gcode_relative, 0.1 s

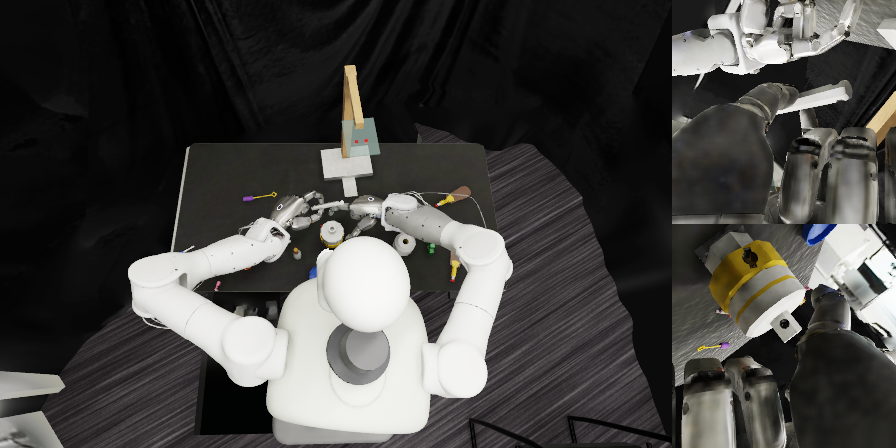R 426 50 105, -43 56 -71, -80 -60 1, 91, tips -55 -50 201, -53 -156 200, -17 -80 100, 3 -81 93, 21 -87 83. L 448 116 213, 29 -82 -49, 95 20 24, 11, tips -30 93 193, -31 112 195, -13 80 100, 8 81 93, 26 87 83. Camera 1 43 1275, 35 2 -94, 9 -100 1

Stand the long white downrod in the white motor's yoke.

T1 G91 G1 X0.0 Y0.0 Z0.0 A0.0 B0.0 C0.0 S93.5
T2 G91 G1 X-2.6 Y-16.1 Z24.5 A-4.1 B-1.8 C0.1 S0.0
